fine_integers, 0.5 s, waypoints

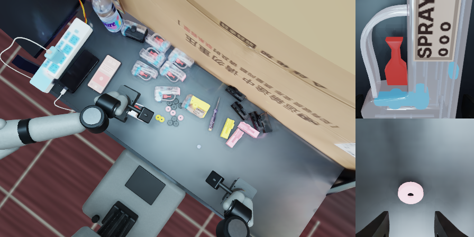R 396 -264 43, 0 -14 -99, 100 1 0, 30. L 416 218 17, -1 0 -100, -99 -14 1, 67. Camera 441 -2 834, 6 6 -100, 59 -81 -1
39632,-26427,4334,21389,21622,-1523,3021,41647,21807,1698,23704,-20586,-117,6684

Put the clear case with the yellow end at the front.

40712,-23014,6299,20470,22635,-1321,3164,41834,21750,1786,23765,-20646,-79,4557
